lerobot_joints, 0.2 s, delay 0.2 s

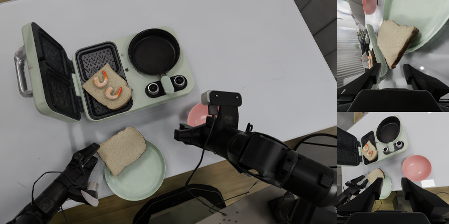R joints 41 76 -64 -12 51 66, 269 -86 211, 48 24 -84, -22 -90 -38, 42. L joints 8 100 -23 69 -52 70, 307 194 52, 58 -62 -53, -37 39 -85, 51. Camera 175 12 763, 26 -8 -96, -29 -96 1
{"right_j1.pos": 41.5, "right_j2.pos": 76.0, "right_j3.pos": -64.3, "right_j4.pos": -11.9, "right_j5.pos": 50.8, "right_j6.pos": 66.1, "right_grip.pos": 49, "left_j1.pos": 8.5, "left_j2.pos": 99.6, "left_j3.pos": -22.7, "left_j4.pos": 69.2, "left_j5.pos": -51.7, "left_j6.pos": 69.9, "left_grip.pos": 61}

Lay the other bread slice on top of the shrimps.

{"right_j1.pos": 41.5, "right_j2.pos": 76.0, "right_j3.pos": -64.3, "right_j4.pos": -11.9, "right_j5.pos": 50.8, "right_j6.pos": 66.1, "right_grip.pos": 48, "left_j1.pos": 2.0, "left_j2.pos": 103.3, "left_j3.pos": -24.7, "left_j4.pos": 62.1, "left_j5.pos": -51.7, "left_j6.pos": 72.8, "left_grip.pos": 59}
